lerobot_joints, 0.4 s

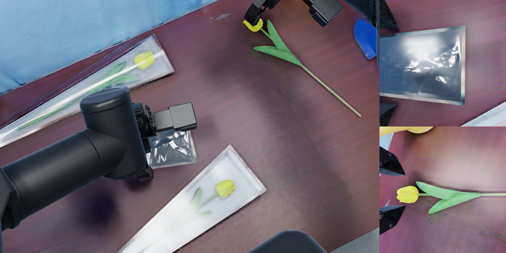R joints -85 -30 104 -43 100 -65 -17, 553 -324 68, 9 4 -99, -36 93 0, 50. L joints -81 14 -115 -89 38 54 -33, 407 22 -4, -2 -6 -100, -98 21 0, 108. Camera 162 28 1090, 22 -10 -97, -43 -90 0
{"right_j1.pos": -85.5, "right_j2.pos": -30.3, "right_j3.pos": 103.9, "right_j4.pos": -43.3, "right_j5.pos": 99.6, "right_j6.pos": -64.8, "right_j7.pos": -17.1, "right_grip.pos": 46, "left_j1.pos": -81.5, "left_j2.pos": 14.0, "left_j3.pos": -114.7, "left_j4.pos": -89.3, "left_j5.pos": 37.6, "left_j6.pos": 53.8, "left_j7.pos": -33.3, "left_grip.pos": 100}

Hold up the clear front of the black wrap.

{"right_j1.pos": -85.5, "right_j2.pos": -30.2, "right_j3.pos": 103.9, "right_j4.pos": -43.3, "right_j5.pos": 99.6, "right_j6.pos": -64.8, "right_j7.pos": -17.1, "right_grip.pos": 47, "left_j1.pos": -78.6, "left_j2.pos": 13.5, "left_j3.pos": -114.1, "left_j4.pos": -86.9, "left_j5.pos": 34.2, "left_j6.pos": 53.0, "left_j7.pos": -34.4, "left_grip.pos": 100}
